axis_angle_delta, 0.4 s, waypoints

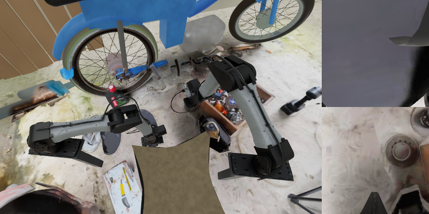R 399 -167 218, 35 21 -91, 50 -86 0, 0. L 173 55 17, 1 -2 -100, 29 -96 2, 97. Camera -115 -74 1042, 49 9 -87, 10 -99 -4

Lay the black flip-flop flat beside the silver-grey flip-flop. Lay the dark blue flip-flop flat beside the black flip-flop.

left position: 2.9 1.5 -0.4; rotation: 0.54 0.61 -0.58 1.7; gripper: 9.8
